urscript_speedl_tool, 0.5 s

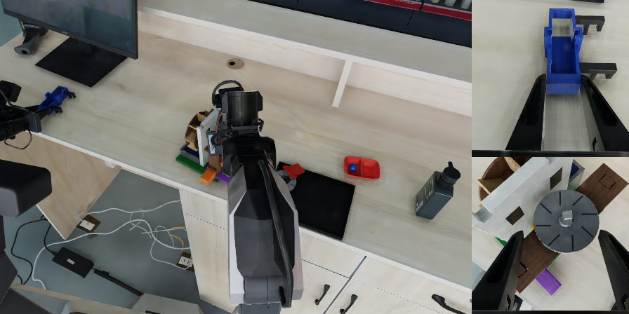R -8 585 535, -17 63 76, 98 1 22, 64. L -523 682 714, 28 35 89, 95 0 -30, 29. Camera 704, 1 78 63, 100 -2 0

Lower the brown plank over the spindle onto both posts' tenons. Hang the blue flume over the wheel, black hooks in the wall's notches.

speedl(in_tool([-0.033, 0.017, -0.090, -0.26, -0.27, 0.47]), a=5) # right
rq_move(103) # right
speedl(in_tool([0.000, 0.000, 0.000, 0.00, 0.00, 0.00]), a=5) # left
rq_move(214) # left
